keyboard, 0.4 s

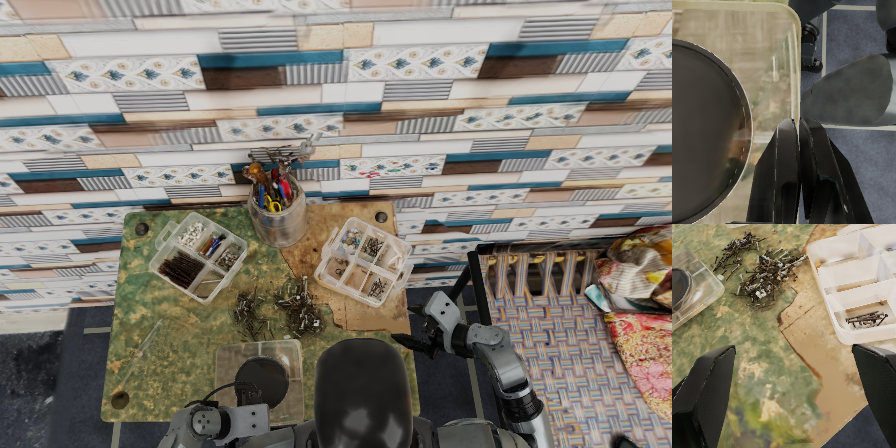R 142 961 274, -79 49 37, 53 24 81, 64. L -127 1055 101, 59 80 6, 8 1 -100, 2. Camera 1095, 1 89 45, 100 -1 0

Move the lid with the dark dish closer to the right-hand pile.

R> a9 f3 w2 q2 j1 x1 L> d4 f8 s5 e3 x2
